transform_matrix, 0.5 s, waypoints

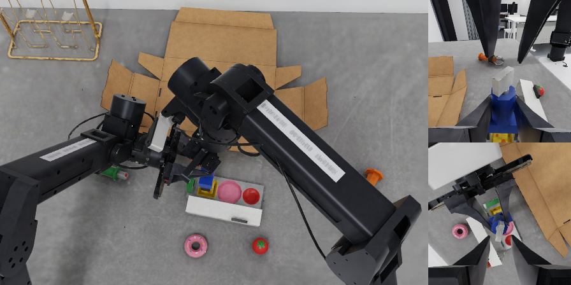R 315 -2 194, 12 13 -98, 81 -58 2, 26. L 320 5 126, -18 -96 -21, -98 19 -2, 26. Camera 1 -3 853, 45 -1 -89, 1 -100 1
right matrix: 0.568 0.814 0.121 0.315 0.804 -0.580 0.129 -0.002 0.176 0.024 -0.984 0.194; gripper: 0.026
left matrix: -0.056 -0.982 -0.178 0.320 -0.204 0.186 -0.961 0.005 0.977 -0.017 -0.211 0.126; gripper: 0.026

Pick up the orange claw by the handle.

right matrix: 0.681 0.727 0.087 0.317 0.718 -0.686 0.113 -0.033 0.142 -0.014 -0.990 0.196; gripper: 0.027
left matrix: 0.025 -0.993 -0.112 0.320 -0.290 0.100 -0.952 0.019 0.957 0.056 -0.285 0.150; gripper: 0.000
